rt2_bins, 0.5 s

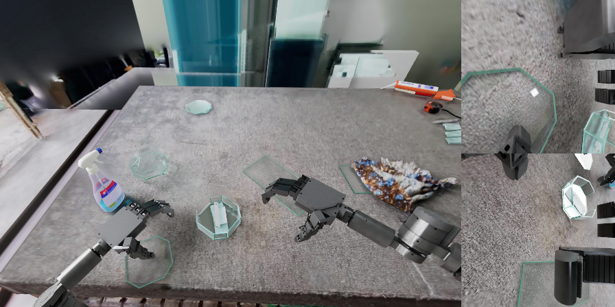R 408 -173 130, -8 36 -93, -94 -34 -5, 121, tips -60 -29 152, -100 -165 147, -76 -186 143, -6 -90 65. L 403 263 27, -6 -35 -93, 99 -16 0, 120, tips -63 53 146, -92 187 127, -70 213 122, -11 105 32. Base. Camera 58 1 730, 73 0 -69, 0 -100 -1

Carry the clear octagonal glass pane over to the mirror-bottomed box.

0 128 128 128 128 128 128 1 128 128 128 128 128 128 128 128 128 128 128 128 113 128 128 128 129 128 10 128 128 128 128 128 128 128 128 128 128 128 128 128 128 128
